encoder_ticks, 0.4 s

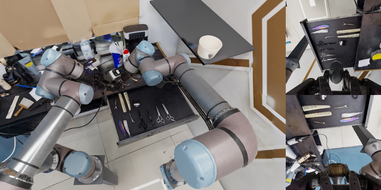R joints 110 -91 101 -107 -53 -77, 374 146 330, -11 61 -79, -99 -17 0, 39. L joints 71 -113 118 -115 -122 56, 370 171 348, 11 -61 -79, 98 18 0, 41. Camera -134 -2 1035, 54 -2 -84, -3 -100 1
3303,1013,3193,829,1443,1178,39,2860,757,3394,738,658,2684,41

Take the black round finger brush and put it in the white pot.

3293,1004,3175,864,1444,1165,0,2886,751,3361,793,650,2713,45
